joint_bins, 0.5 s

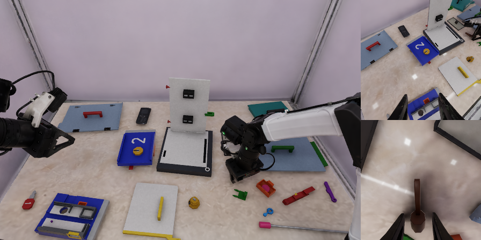R joints 37 109 68 -42 2 13, 290 -189 14, 10 4 -99, 40 -92 1, 39. L joints -13 51 60 -53 16 15, 239 294 265, 60 -43 -68, -58 -81 0, 43. Camera -174 19 664, 76 -2 -65, -2 -100 0

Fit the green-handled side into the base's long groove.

128 127 128 128 128 127 0 128 128 128 128 128 128 119
